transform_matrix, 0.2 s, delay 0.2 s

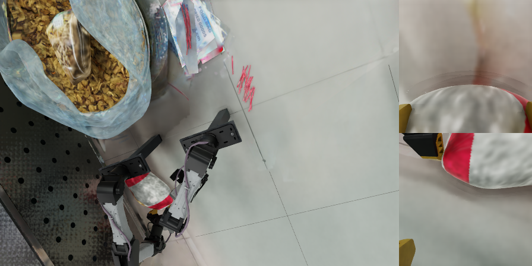R -242 127 116, -30 76 -58, 93 37 1, 94. L -362 316 54, 27 -3 -96, -1 100 -3, 94. Camera 256 -500 1303, -22 33 -92, -40 -89 -23
right matrix: -0.222 0.928 -0.300 -0.242 0.536 0.373 0.758 0.127 0.815 0.007 -0.580 0.116; gripper: 0.094
left matrix: -0.963 -0.007 0.269 -0.362 -0.015 0.999 -0.030 0.316 -0.269 -0.033 -0.963 0.054; gripper: 0.094

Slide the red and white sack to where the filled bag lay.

right matrix: -0.224 0.928 -0.299 -0.242 0.536 0.373 0.757 0.127 0.814 0.009 -0.580 0.116
left matrix: -0.928 0.007 0.372 -0.330 -0.004 1.000 -0.029 0.315 -0.373 -0.028 -0.928 0.047
